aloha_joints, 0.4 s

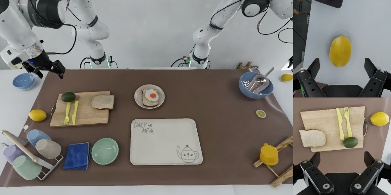R joints 3 3 -9 -89 -2 84 -3, 532 -467 333, -13 -3 -99, -3 -100 4, 88. L joints 33 20 31 -106 -13 123 -35, 266 981 83, 1 0 -100, 96 29 1, 88. Camera 1065 -56 889, -59 2 -80, 2 100 1
[0.573, 0.348, 0.535, -1.849, -0.221, 2.148, -0.602, 1.00, 0.050, 0.047, -0.158, -1.552, -0.042, 1.465, -0.056, 1.00]

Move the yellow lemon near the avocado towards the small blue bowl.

[0.581, 0.391, 0.526, -1.881, -0.253, 2.215, -0.577, 1.00, 0.050, 0.047, -0.158, -1.552, -0.042, 1.465, -0.056, 1.00]
